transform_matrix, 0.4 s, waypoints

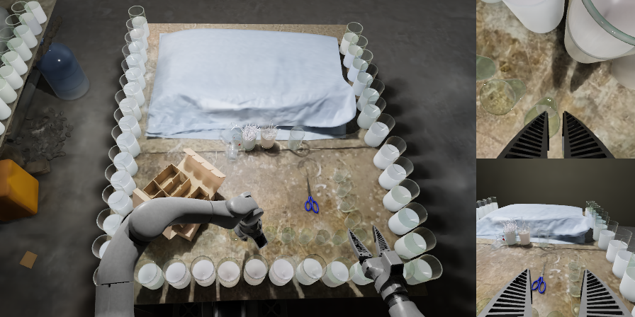R 390 -453 266, 91 9 -40, 10 -100 1, 77. L 433 -77 70, 2 -5 -100, -52 85 -5, 20. Camera 76 -12 1361, 48 -2 -88, -2 -100 1
right matrix: 0.397 0.099 0.912 0.390 0.045 -0.995 0.089 -0.453 0.917 0.006 -0.400 0.266; gripper: 0.077
left matrix: -0.852 -0.523 0.023 0.433 -0.524 0.851 -0.045 -0.077 0.004 -0.051 -0.999 0.070; gripper: 0.020

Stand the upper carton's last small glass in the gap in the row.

right matrix: 0.397 0.100 0.912 0.390 0.045 -0.995 0.090 -0.453 0.917 0.005 -0.400 0.266; gripper: 0.078
left matrix: -0.850 -0.526 0.028 0.435 -0.526 0.849 -0.044 -0.076 -0.001 -0.052 -0.999 0.125; gripper: 0.022
